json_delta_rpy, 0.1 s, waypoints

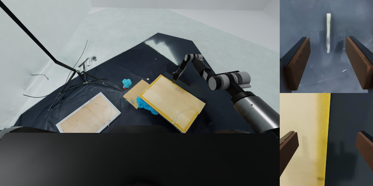R 759 -373 135, 0 1 -100, 77 -64 -1, 58. L 97 736 38, -1 0 -100, 30 -95 0, 35. Base. Camera 136 1 934, 51 0 -86, 0 -100 0

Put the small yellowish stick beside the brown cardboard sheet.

{"right": {"position": {"x": 0.8, "y": -0.3, "z": -2.5}, "rotation": {"roll": 0.0, "pitch": -0.4, "yaw": -0.7}, "grip": 0.79}, "left": {"position": {"x": 1.7, "y": 0.6, "z": -3.6}, "rotation": {"roll": 0.1, "pitch": -0.2, "yaw": 0.0}}}
